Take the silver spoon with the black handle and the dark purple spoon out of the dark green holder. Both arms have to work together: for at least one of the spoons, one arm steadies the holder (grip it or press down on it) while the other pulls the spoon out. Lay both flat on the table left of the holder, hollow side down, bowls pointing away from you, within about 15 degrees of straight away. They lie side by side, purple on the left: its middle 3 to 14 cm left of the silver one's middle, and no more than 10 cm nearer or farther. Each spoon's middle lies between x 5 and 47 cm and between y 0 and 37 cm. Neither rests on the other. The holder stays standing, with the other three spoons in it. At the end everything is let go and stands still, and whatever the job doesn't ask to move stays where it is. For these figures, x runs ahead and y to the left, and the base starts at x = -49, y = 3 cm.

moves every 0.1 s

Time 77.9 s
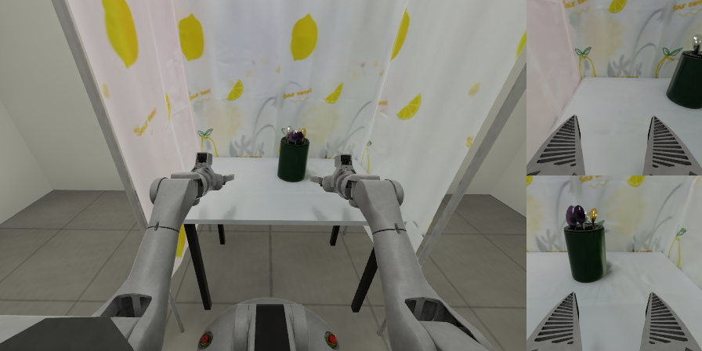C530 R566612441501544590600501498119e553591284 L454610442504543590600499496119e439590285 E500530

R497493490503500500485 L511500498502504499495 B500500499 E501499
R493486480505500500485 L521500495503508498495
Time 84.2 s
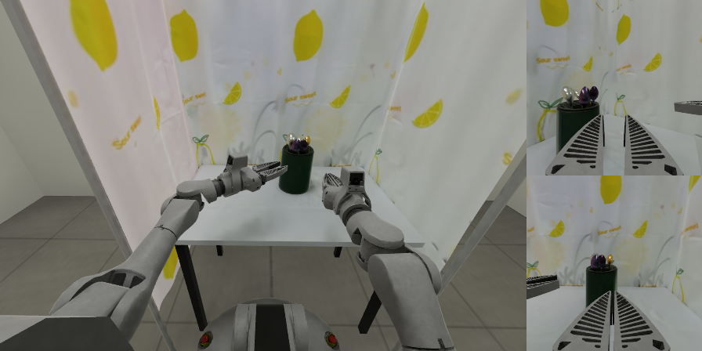C530 R556587404500514599600500499002e550596238 L521588425583500555555500417035e431579294 E500530

B521501500
B521501500
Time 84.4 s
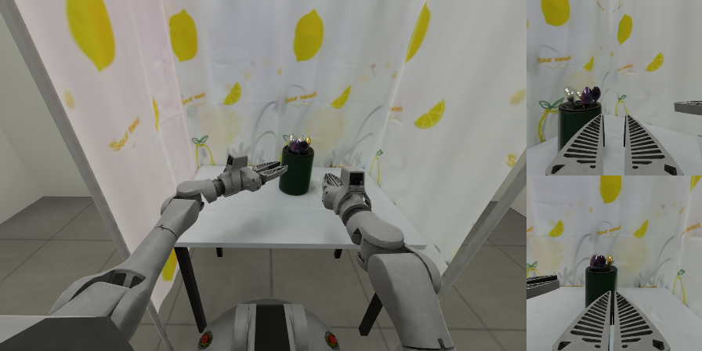C530 R554591404500514599600500500002e549600238 L519591425583500555555500417035e429583294 E500530

B521501500
B521501500
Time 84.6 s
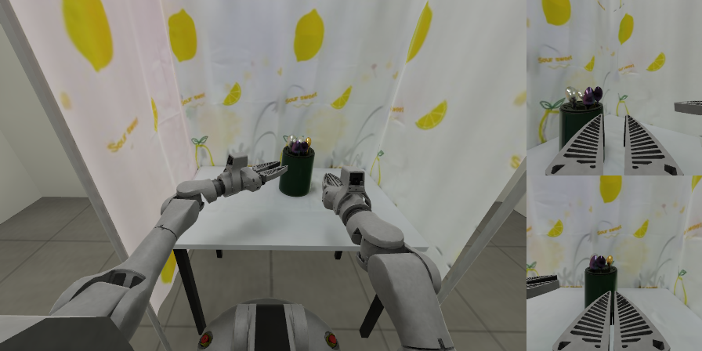C530 R556589404500514599600500500002e551599237 L521590424583500556556500417035e431582293 E500530

B521501500
B521502500
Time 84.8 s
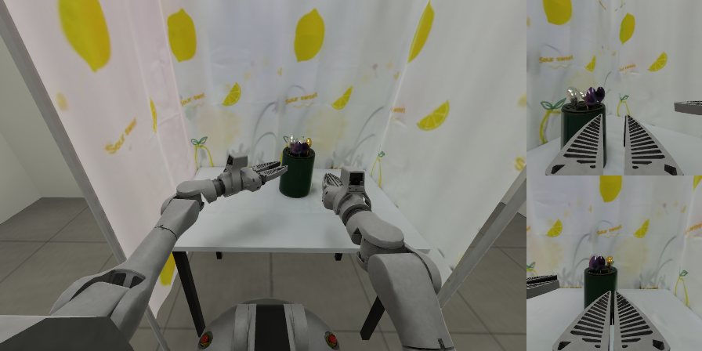C530 R554590408501514599600500499002e548599241 L519590428583500555555500417035e428582297 E500530

B521502500
B521502500
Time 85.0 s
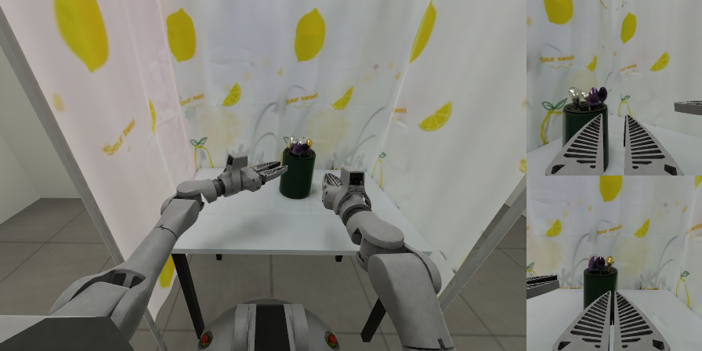C529 R554588406500514599600500500002e548597240 L518588427583500556556500417035e429580295 E500530

B522501500
B522501500
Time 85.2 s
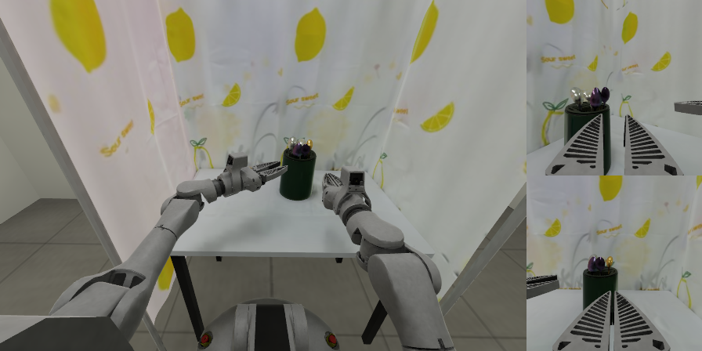C530 R553593404501514599600500499002e546602238 L517594425584500555555500416035e427585294 E500530

B522501500
B522501500
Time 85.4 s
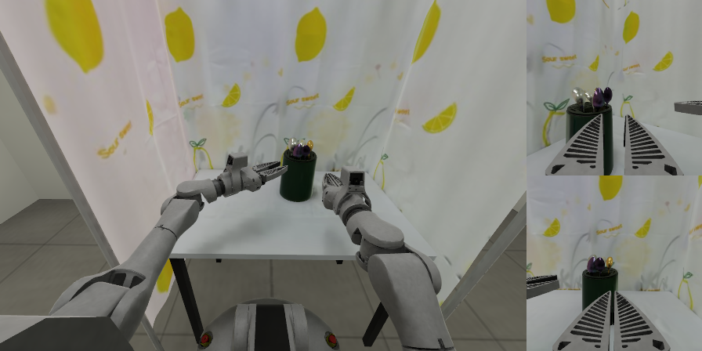C531 R554591406500514599600500500002e549600239 L518592426583500556556500417035e429583294 E500530

B521501500
B521501500
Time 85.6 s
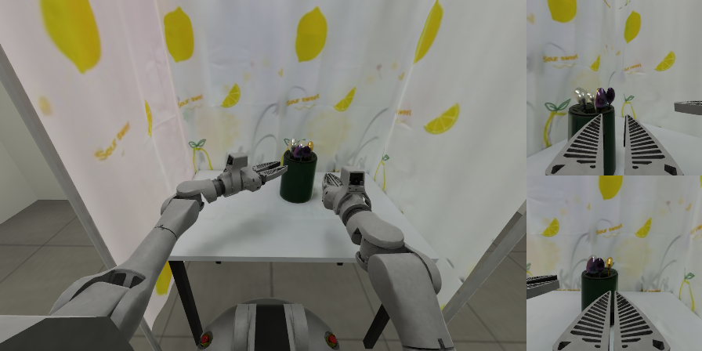C530 R556587410500514599600500500002e550597243 L521588430583500555555500417035e431580299 E500530

B521501500
B521501500
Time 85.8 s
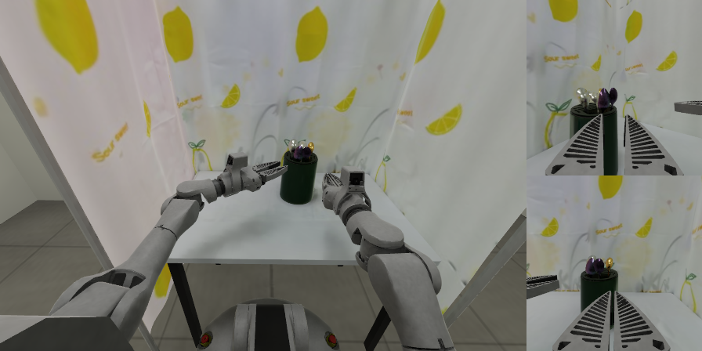C530 R556590407500514599600500500002e551599240 L521591427583500556556500417035e432582295 E500530

B521502500
B521502500
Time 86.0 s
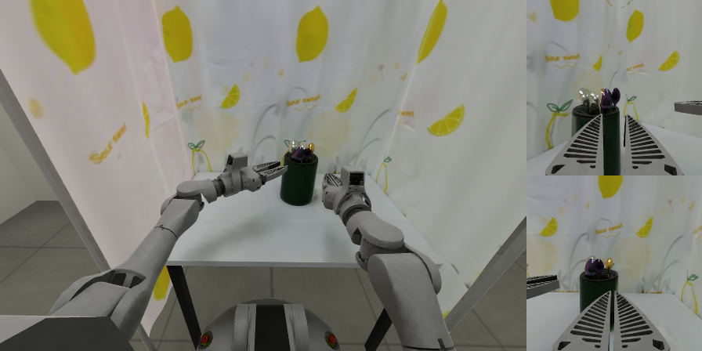C530 R554592406499514599600500501002e550602240 L518593426583500556556500417035e430584294 E500530

B521502500
B521502500
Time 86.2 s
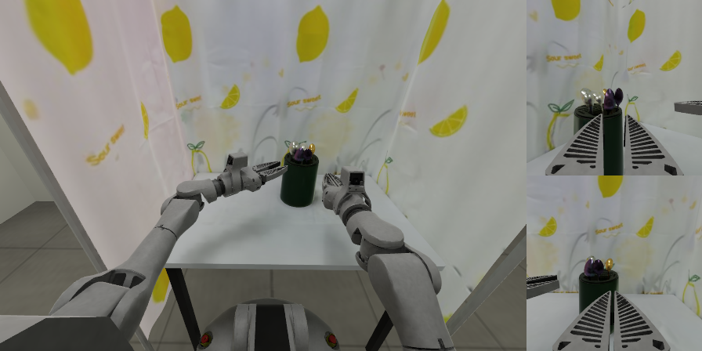C530 R555591405501514599600500498002e547601239 L519592426584500554554500416035e428583296 E500530

B522501500
B522501500
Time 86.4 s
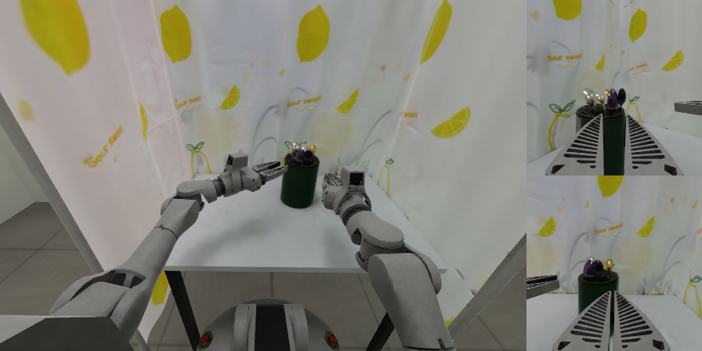C531 R554591404501514599600500499002e547601237 L519592424583500555555500417035e428584294 E500530

B522501500
B522501500
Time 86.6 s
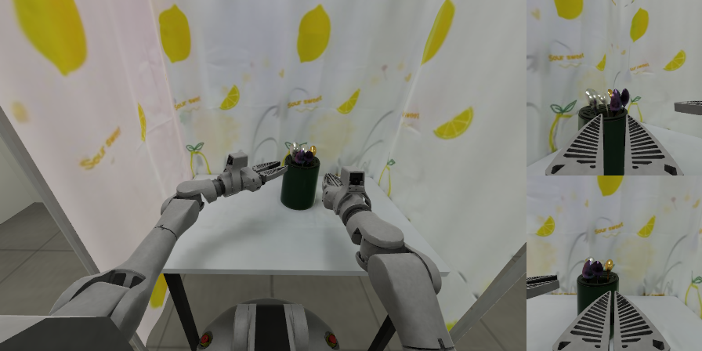C531 R555591405500514599600500500002e550600238 L519591425583500556556500417035e430583293 E500530

B521501500
B521501500
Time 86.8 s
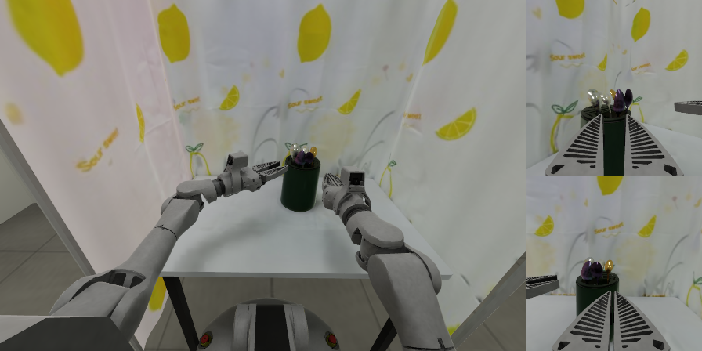C530 R556589406500514599600500500002e551599240 L520590427583500556556500417035e431581295 E500530

B521501500
B521501500
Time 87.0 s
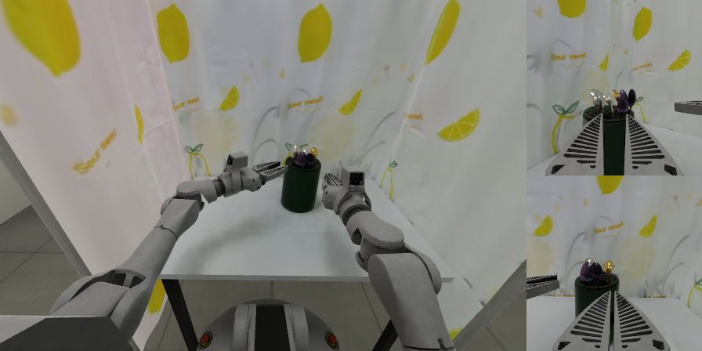C530 R555589405500514599600500500002e549598239 L520589426583500555555500417035e430581295 E500530

B521502500
B521502500
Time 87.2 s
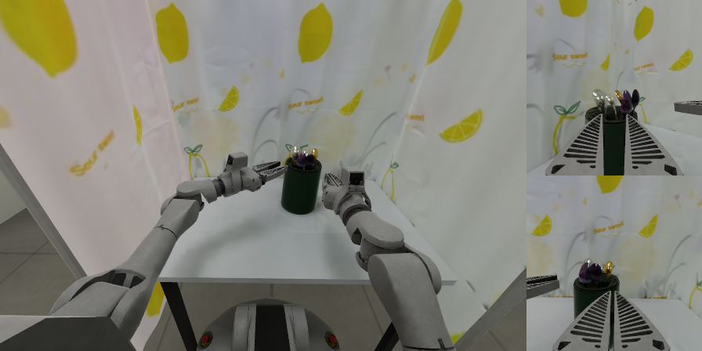C530 R555587407500514599600500500002e551597240 L520588427583500556556500417035e431580295 E500530

B521502500
B522501500
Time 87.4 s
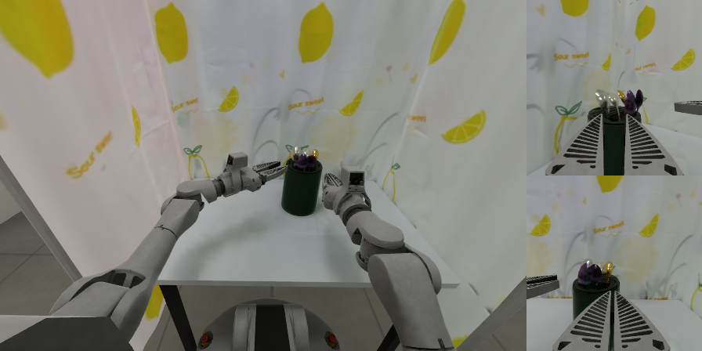C530 R557588407501514599600500499002e550597240 L522588427584500555555500416035e431580297 E500530

B522501500
B517501500
